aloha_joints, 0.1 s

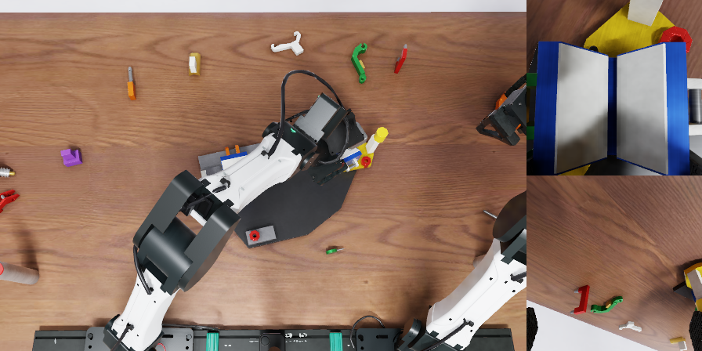R joints -29 126 125 -84 -21 106, 416 -410 179, 25 26 -93, -72 69 0, 94. L joints -41 126 92 -27 11 18, 378 -117 44, 24 -44 -87, -88 -47 -1, 64. Camera 41 24 908, 32 0 -95, 0 -100 0
[-0.710, 2.206, 1.598, -0.469, 0.186, 0.319, 0.67, -0.499, 2.191, 2.179, -1.470, -0.366, 1.847, 0.99]

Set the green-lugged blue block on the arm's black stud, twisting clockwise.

[-0.663, 2.259, 1.688, -0.557, 0.278, 0.555, 0.25, -0.499, 2.191, 2.179, -1.470, -0.366, 1.847, 1.00]
